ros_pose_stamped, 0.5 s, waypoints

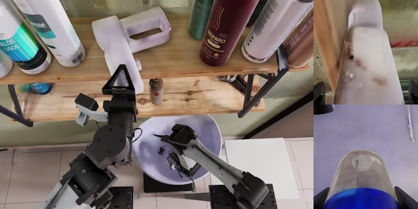R 237 -117 -424, 57 -16 -81, 77 46 45, 66. L 267 123 316, 100 -3 -1, 1 -3 100, 90. Camera 12 50 783, 38 -1 -93, -2 -100 0
right_pose: {position: {x: 0.2367, y: -0.1171, z: -0.4240}, orientation: {x: 0.512, y: 0.801, z: 0.092, w: 0.296}}
right_gripper: {position: 0.0664}
left_pose: {position: {x: 0.2665, y: 0.1228, z: 0.3158}, orientation: {x: 0.518, y: 0.486, z: 0.497, w: 0.499}}
left_gripper: {position: 0.0900}

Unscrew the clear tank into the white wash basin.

right_pose: {position: {x: 0.2299, y: -0.1332, z: -0.4377}, orientation: {x: 0.529, y: 0.790, z: 0.077, w: 0.302}}
right_gripper: {position: 0.0980}
left_pose: {position: {x: 0.2425, y: 0.1207, z: 0.3194}, orientation: {x: 0.521, y: 0.487, z: 0.495, w: 0.497}}
left_gripper: {position: 0.0901}
